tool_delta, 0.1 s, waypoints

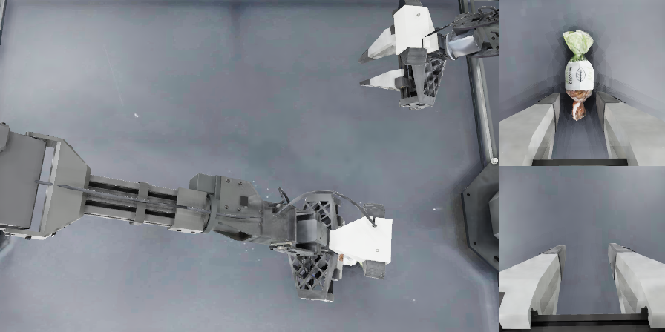R 202 734 374, -68 73 9, -4 -16 99, 32. L 147 796 85, 49 87 -9, -12 -4 -99, 27. Camera 810, 2 96 28, 100 -2 0

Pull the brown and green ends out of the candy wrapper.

R500500500500500500499 L499499500500501501486
